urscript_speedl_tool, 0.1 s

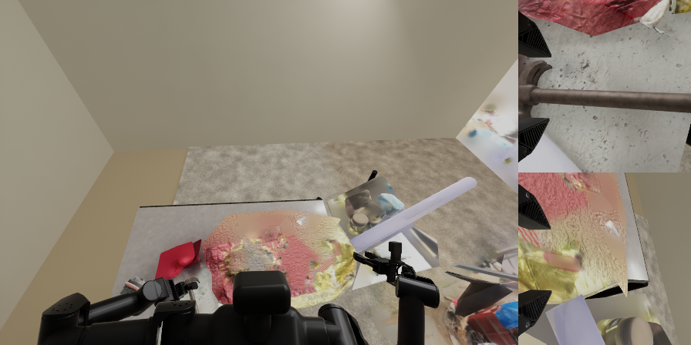R 500 1095 477, -35 64 68, 93 33 17, 71. L -364 1203 340, 11 94 31, -86 25 -44, 70. Camera 1268, -1 72 70, 100 1 0

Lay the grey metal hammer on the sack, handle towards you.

speedl(in_tool([0.000, 0.000, 0.000, 0.00, 0.00, 0.00]), a=5) # right
rq_move(82) # right
speedl(in_tool([0.002, 0.003, 0.010, 0.00, 0.00, 0.00]), a=5) # left
rq_move(89) # left
